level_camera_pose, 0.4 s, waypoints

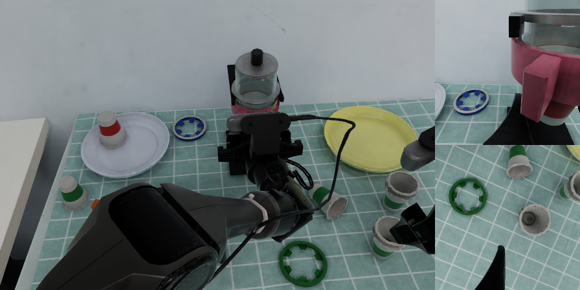R 256 432 260, -18 93 32, 87 1 49, 87. L 46 480 492, -7 13 99, 100 0 8, 59. Camera 586, -3 73 68, 100 4 0
R564608315482593532587501549087 L512620373493513599600500508059

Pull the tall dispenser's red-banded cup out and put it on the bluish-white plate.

R564608315482593532587501549088 L512620375493511599600500507060
